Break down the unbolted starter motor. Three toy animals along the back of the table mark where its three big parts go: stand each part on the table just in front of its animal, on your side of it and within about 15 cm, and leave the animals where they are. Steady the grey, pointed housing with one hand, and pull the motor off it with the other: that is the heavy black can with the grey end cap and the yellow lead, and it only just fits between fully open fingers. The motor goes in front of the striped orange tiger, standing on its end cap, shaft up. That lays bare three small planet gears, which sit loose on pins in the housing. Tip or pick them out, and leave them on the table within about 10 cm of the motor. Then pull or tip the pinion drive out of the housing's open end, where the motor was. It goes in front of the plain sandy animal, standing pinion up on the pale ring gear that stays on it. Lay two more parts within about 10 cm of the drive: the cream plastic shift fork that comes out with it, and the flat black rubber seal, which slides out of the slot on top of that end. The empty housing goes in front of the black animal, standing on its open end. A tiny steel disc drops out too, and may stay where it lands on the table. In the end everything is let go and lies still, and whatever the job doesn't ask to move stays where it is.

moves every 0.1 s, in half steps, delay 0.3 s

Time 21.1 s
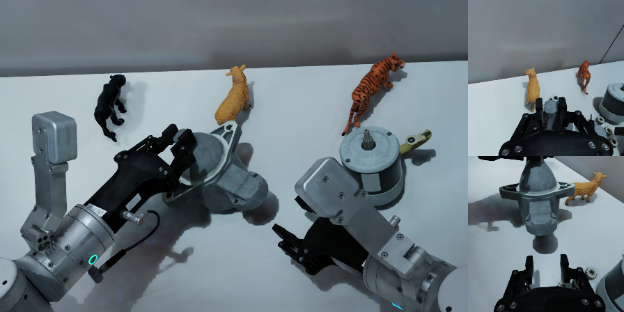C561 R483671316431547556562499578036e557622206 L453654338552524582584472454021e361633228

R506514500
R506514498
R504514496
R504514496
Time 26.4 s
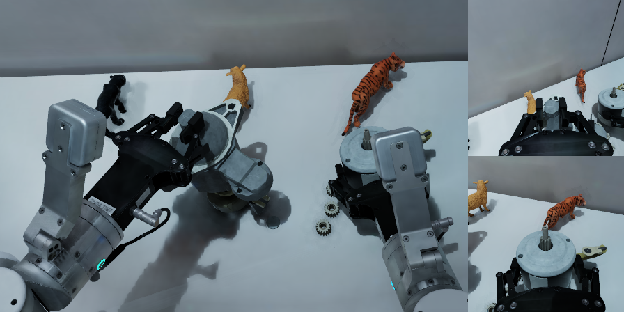C561 R507673333479542588597500523069e551632202 L461636333547523585588500452021e363628233

R500494498510500503488 L509484493
R502492496520500504490 L509484493
R502494496525500506490 L508476495
R502494498523500506490 L506470496
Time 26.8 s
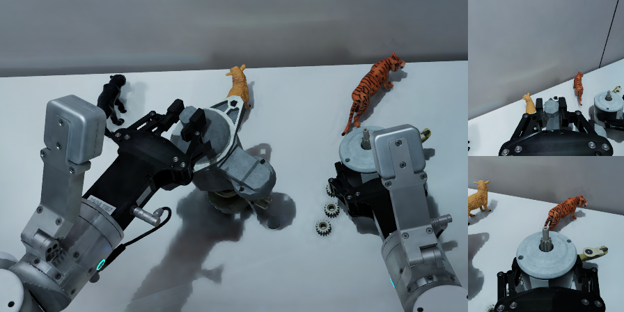C561 R507673333478540589597501524068e551632202 L462633332547523585588500452021e363628234

R502498498520502504490 L502460500
R502500498518500504490 L502456500
R500500498510500503514 L470470504
L441488509
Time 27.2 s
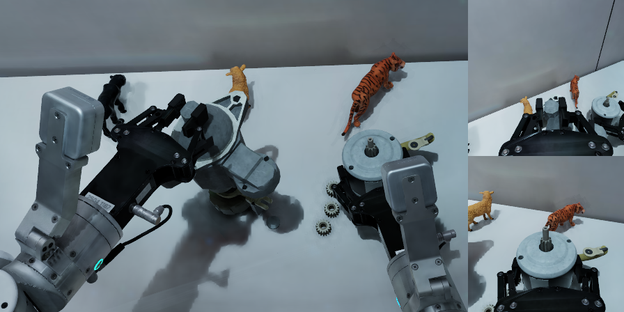C561 R508673332477526594597500524068e550634199 L464628330547523585588500452021e364627235

L435502513
L439504509
L434502507e457496471
L437504511e466498475
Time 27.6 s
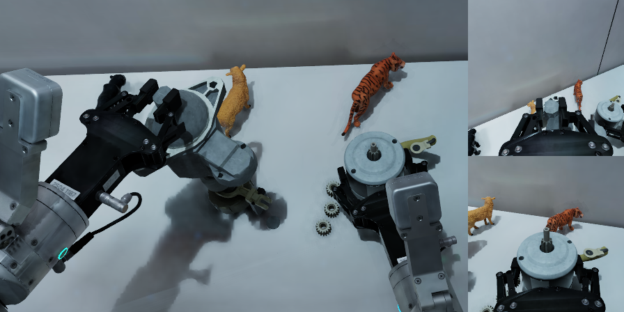C561 R508673332477519595597500523070e549636198 L458622331547522585588500452021e359624234

R503498488 L439504509
R506498473 L433504510
R508500473 L437502511
R511500459498498500500 L468504505
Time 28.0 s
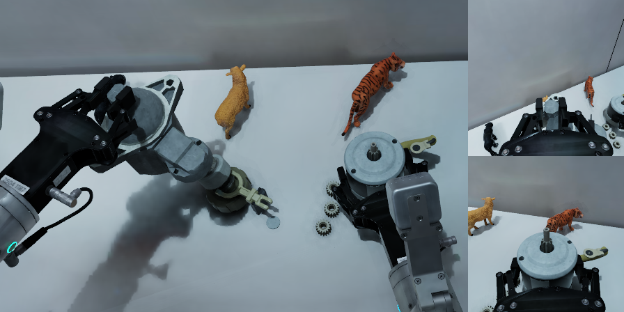C561 R508673332477519595597500523070e549636197 L446621333547522585588500452021e352623230

R515496443496496500500 L492506501
R511498435494488497465 L498506500
R501498436492482495465 L496506500
R478502458487476493477 L496508500
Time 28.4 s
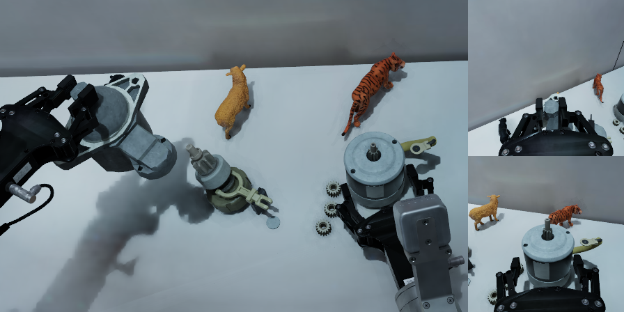C561 R509672325476519595597500525070e554634192 L437621334547522586588500452021e346620226

R458504479487472491494e510486503 L496506500
R449498494489470491500e502492520 L498504502
R450496500489470493500 L498504502
R450498504489468491500
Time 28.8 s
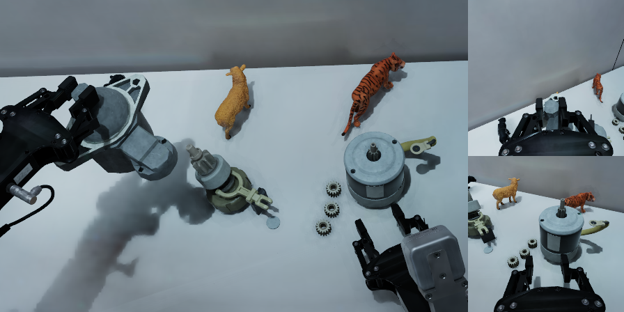C561 R507672314463528589592499539036e561628186 L437621334547523585588500452021e346621226

R451498508487468491500
R455496514489472491500
R463496515493476493500
R471498512494480495500
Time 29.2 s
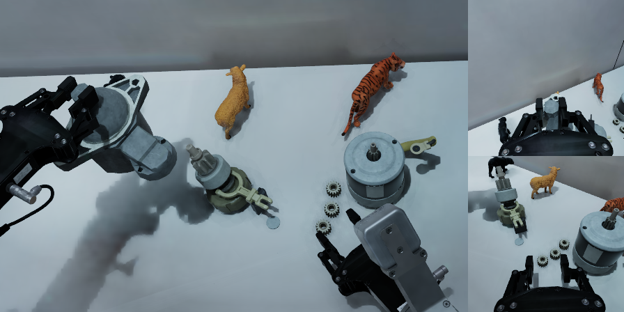C561 R495673313445538574580498560036e560626192 L437621334547523585588500452021e346621226

R487500509496490496500
R489498507498494496500
R484502503496490496500
R482500505496490498500
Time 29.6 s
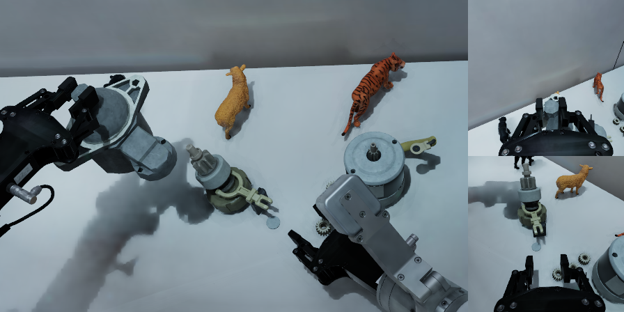C561 R488672315436545562569499572036e558625201 L437622334547523585588500452021e346621226

R489500507496492496500
R488502505496492496500
R489500507498492498500
R488500505496492498500
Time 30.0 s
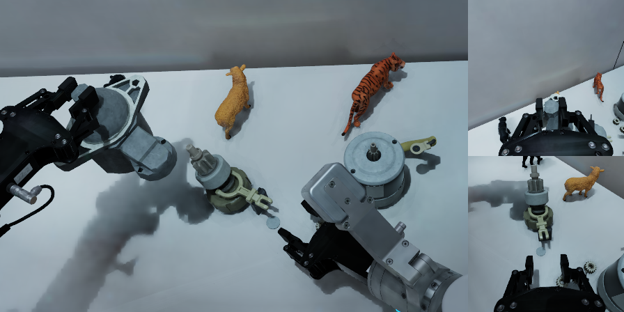C561 R484673315433547557564499577036e556624205 L437622334547523585588500452021e346621226

R494500504
hold
hold
hold
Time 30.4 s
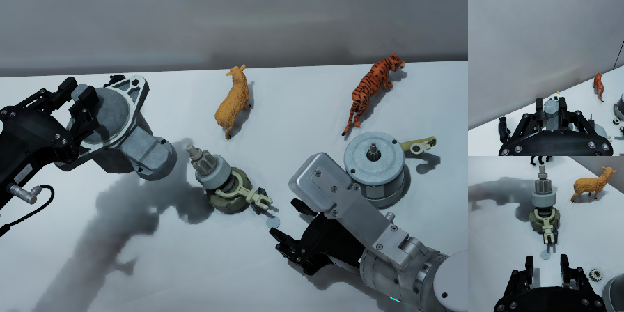C561 R482673316430549552560501580036e554624208 L437622334547523585588500452021e346621226

hold
R491502509498496494500 L474516506
R481504518493492489500 L451530514
R478500524493490489500 L435540519
R480502524495492490500 L439538519
R482504522495494492500 L441540519
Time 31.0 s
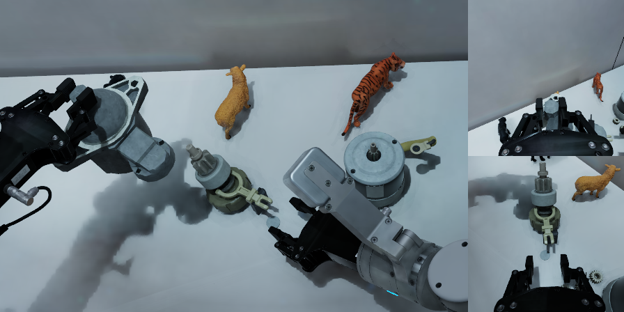C561 R481674317431553549558500582036e553623211 L435623335548522585587500451021e345620225

R481506518495496492500 L443540517
R485508515498498494500 L455550512
R483510511 L465562509
R487510509500498498500 L474564504
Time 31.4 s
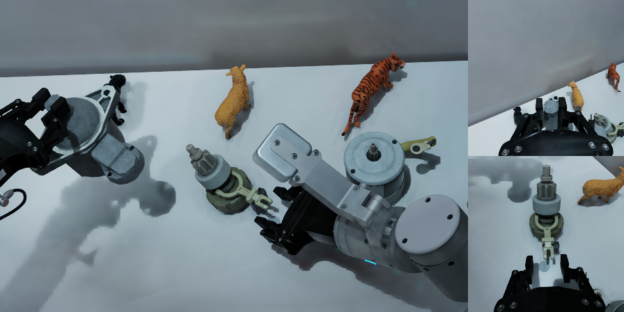C561 R476675321432560542553500585036e548621219 L423631338547523585588500452021e340619220

R493504507500498500464 L480566502
R498498504500500500464 L488568501
R500500502500500500478 L494546499
R500498500500500500489 L498528498
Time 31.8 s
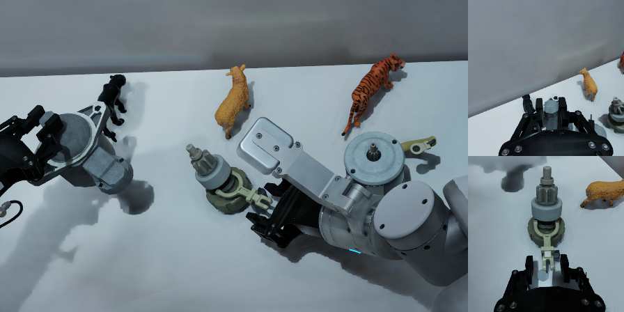C561 R473677323433562541552500586029e544621222 L416643340547522586588500452021e339620218

R500498500500500500489 L500520502
R500498500500500500489 L500528500
L502526498
R510498495 L502512500500500498529
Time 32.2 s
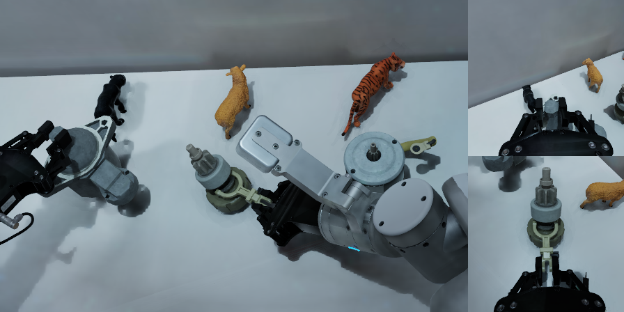C561 R473677323433562541552500586012e544621222 L415651340547523586588500452021e340622217

R519498488 L502504500500500498529
R523496484 L500502500500500500524
R522494480 L498506500498500500507
R514492473 L488494477
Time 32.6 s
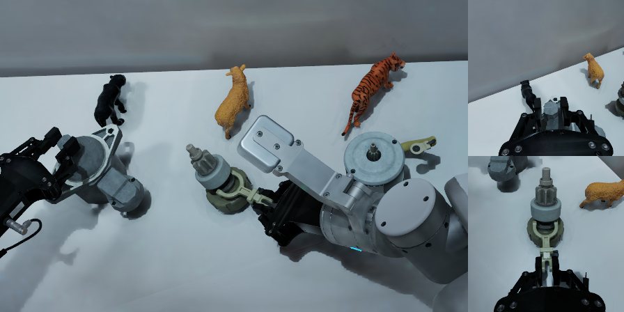C561 R475676323433562541552500586012e545620222 L415655340547522586588500452034e341624217

R505492467 L476482456
R486500455 L498488454492502499500
R471508446 L529498459486504495500e493502483
R470522456 L556502469481506492500e510516499
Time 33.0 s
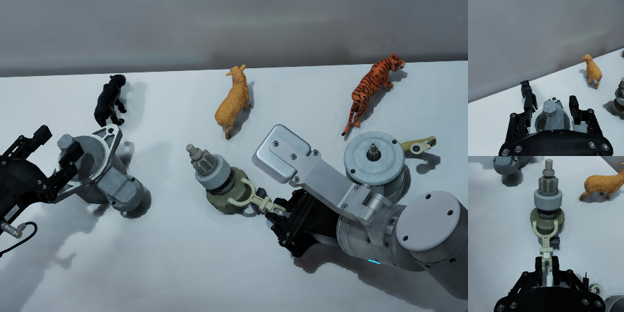C561 R478675319433562541552500586012e549620218 L413653337547522586588499452049e340623215

R480530476 L566506478479506488500
R487528485 L563504485481506490500
R491528491 L563504489483508491500
R496528496 L567508490481508490500
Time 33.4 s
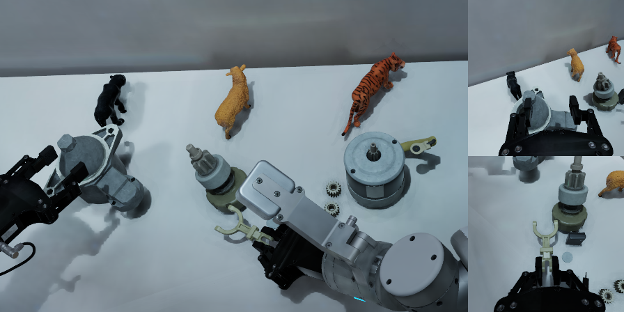C561 R474677311433562541552500585012e552622213 L420653330550529581586490450049e338622213

R500524498 L555510491483506491500
R500514496500500500523 L554516496483504493500
R500506498500500500523 L562524497479506492500
R500504498498500500518 L548518498485506493500
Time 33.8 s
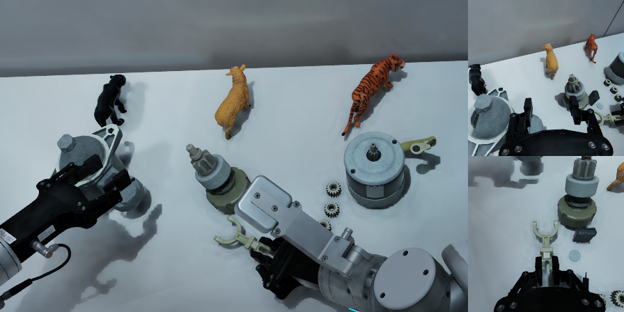C561 R472681310433562541552500586012e551624212 L433654327557536574582477448049e343626217

L543522504487504493500
L553536506481506492500
L540526503487506493500
R512478495 L512508503
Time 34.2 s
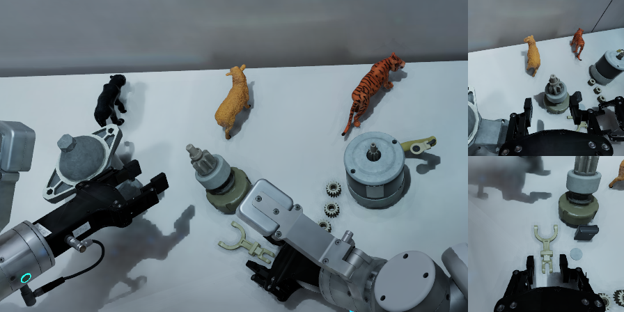C561 R473683309433562541552500586034e551624212 L443658327561541568579467449049e350629222

R525456492
R529452516502506500500
R521466534502510500500e498500502
R508480525502508502500e494504504
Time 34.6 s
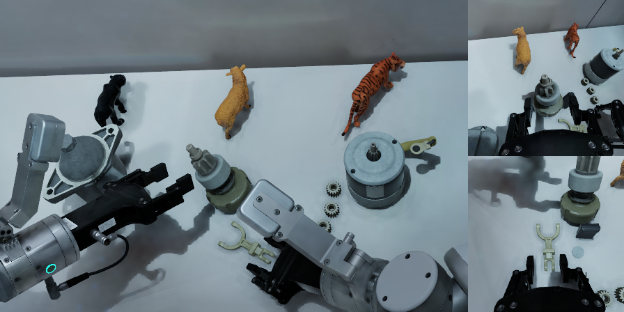C561 R474680308433562540552501586034e552623212 L449662328564543563576460449049e354630225

R502490524500506502500
R502498524500506500500
R500494526
R502496522500504500500
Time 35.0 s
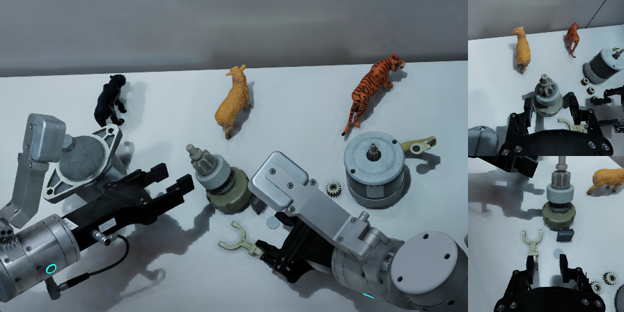C561 R477674313435562544556500583034e553622212 L449662328564543563576460449049e354630225

R502496520500506500500
R501496518
R501496518
R501496518500504500500
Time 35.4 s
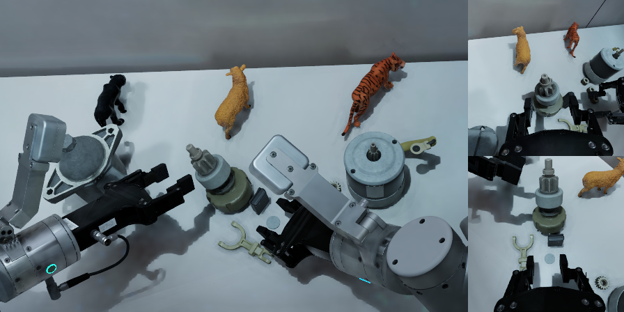C561 R478674317436562546559500581034e551622214 L449662328564543563576460449049e354630225

R499496514
R499496508
R502496504
hold
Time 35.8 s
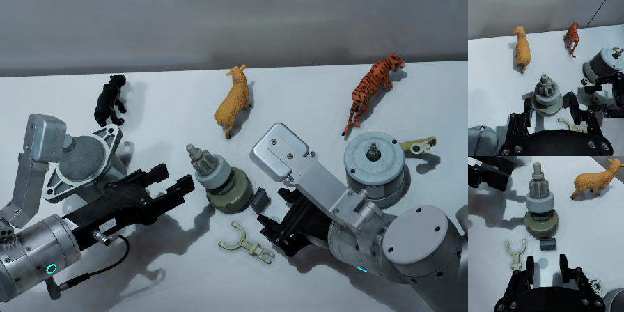C561 R478674320438562548561500579034e549622216 L449662328564543563576460449049e354630225

hold
R493504507 L507508511496500498500
R487510513 L516516525494500495500
R481514516 L521518530495500492500
R481516516 L521518530496498494500
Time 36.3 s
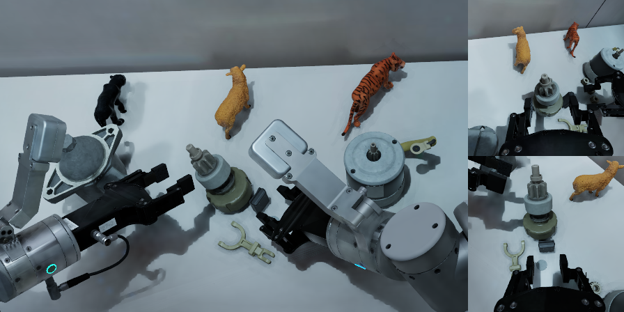C561 R478674321438562548561500579034e548622217 L450662328565543563576460449049e355631225

R479518516 L522518528
R479518518 L526516528
R487510511502500500495 L515510517500500500495
R496502504502500500495 L504502506500500500495
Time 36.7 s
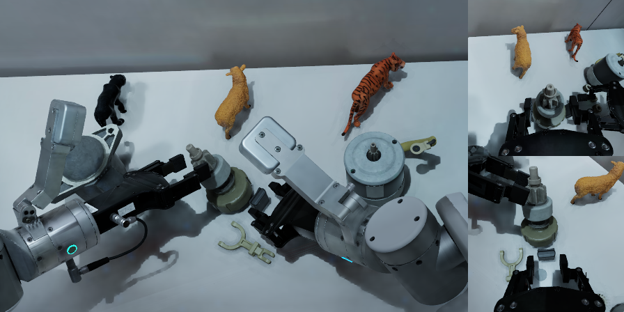C561 R474677324438562548561501579034e545623219 L454666334566543561575454451049e361631229

R500502500500500500495 L498500502500500502495
R500500500500500500495 L498500500500500502495
R502500500500500500495 L498500500502500500495
R502500500500500500495 L500500500502500500495
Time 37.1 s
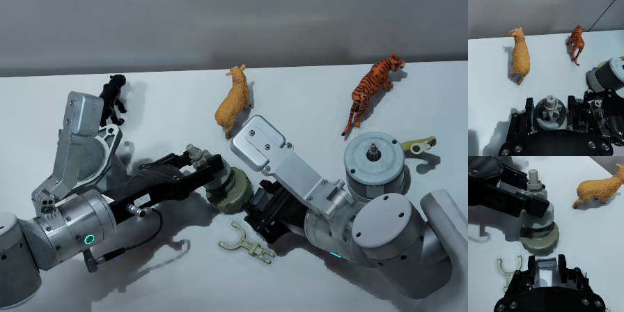C561 R472679326438561548561500579030e542624221 L457668336566543561574454451045e365632231

R500500500500500500495 L500502498500500500495
R500500500500500500495 L500504498498500500495
R500500500500500500495 L500502498500500500495
R500500500500500500495 L500500500500500500495
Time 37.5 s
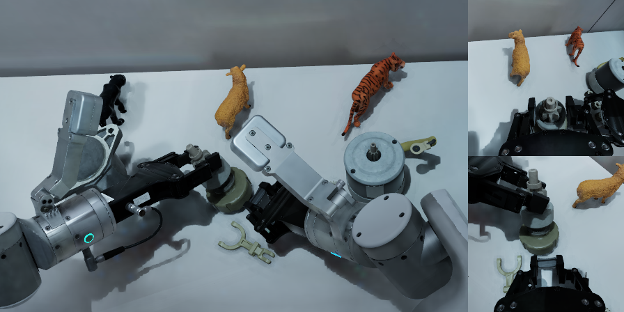C561 R472679326438561548561500579024e542624221 L457668337566543562574455451039e365631232

R500500500500500500508 L500500500500500500495
L500498500500500500495
L500498500500500500495
L500500500500500500495
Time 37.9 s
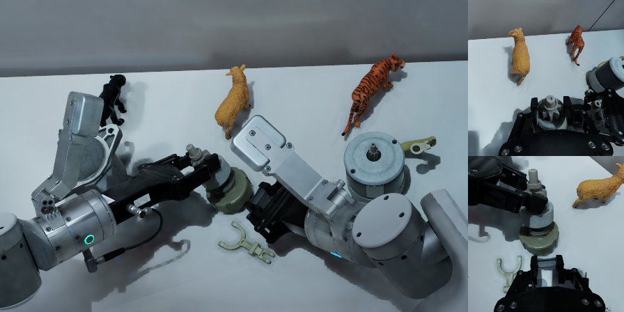C561 R472679326438561548561500579024e542624221 L457668336566543561575455451032e365632231

L500500500500500500495
L500500500500500500495
L500500500500500500495
L500500500500500500495
